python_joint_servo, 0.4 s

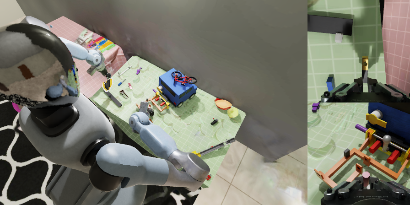R joints -14 55 -61 113 82 -17 57, 430 40 94, 61 33 -72, 47 -88 -1, 12. L joints -42 -25 119 -88 63 -24 12, 446 465 37, 26 1 -97, -1 100 1, 10. Camera -15 -393 1122, 41 36 -84, 67 -75 0
right.servo_j([-0.240, 0.967, -1.066, 1.967, 1.438, -0.301, 0.994])
right.gripper.move(0.012)
left.servo_j([-0.738, -0.431, 2.082, -1.528, 1.095, -0.417, 0.211])
left.gripper.move(0.010)

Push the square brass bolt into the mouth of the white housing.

right.servo_j([-0.207, 0.873, -1.029, 2.029, 1.493, -0.320, 0.876])
right.gripper.move(0.000)
left.servo_j([-0.847, -0.409, 2.062, -1.690, 1.016, -0.460, 0.373])
left.gripper.move(0.000)
